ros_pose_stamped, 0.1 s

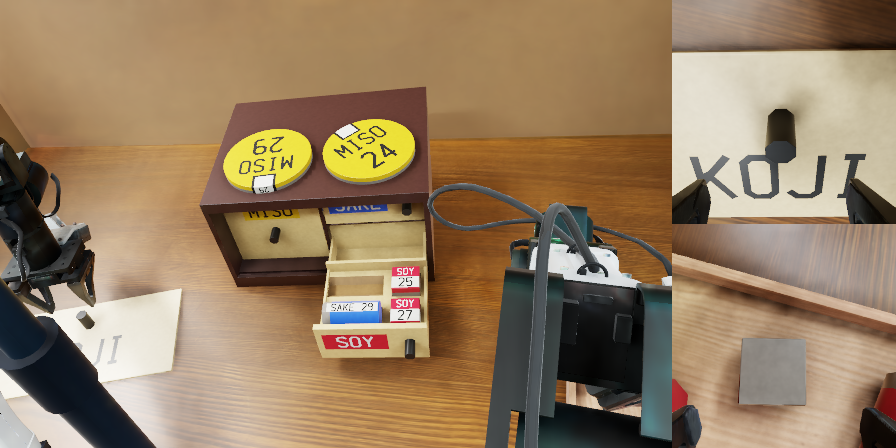R 257 -378 74, 10 -61 -79, -98 -19 2, 66. L 306 398 68, -14 -4 -99, 27 -96 0, 59. Camera -116 -201 700, 66 24 -71, 18 -97 -16
right_pose: {position: {x: 0.2567, y: -0.3783, z: 0.0744}, orientation: {x: 0.732, y: -0.600, z: 0.243, w: 0.215}}
right_gripper: {position: 0.0663}
left_pose: {position: {x: 0.3059, y: 0.3981, z: 0.0677}, orientation: {x: 0.988, y: 0.134, z: -0.072, w: 0.010}}
left_gripper: {position: 0.0593}

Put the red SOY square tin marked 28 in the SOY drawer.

right_pose: {position: {x: 0.2635, y: -0.3805, z: 0.0758}, orientation: {x: 0.730, y: -0.604, z: 0.243, w: 0.207}}
right_gripper: {position: 0.0660}
left_pose: {position: {x: 0.3061, y: 0.3982, z: 0.0677}, orientation: {x: 0.988, y: 0.134, z: -0.072, w: 0.010}}
left_gripper: {position: 0.0603}
